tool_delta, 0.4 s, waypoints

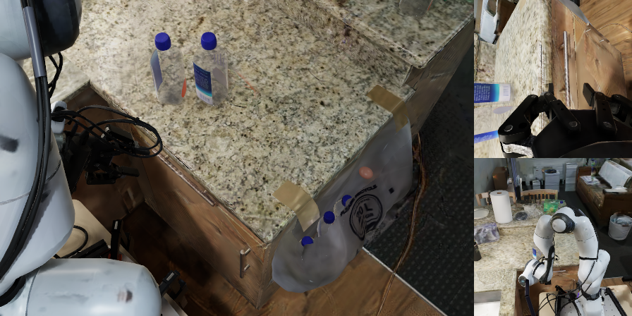R -209 874 499, 81 57 15, -45 77 -45, 55. Camera 854, 0 86 50, 100 0 0

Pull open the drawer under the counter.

R476527529523500511501
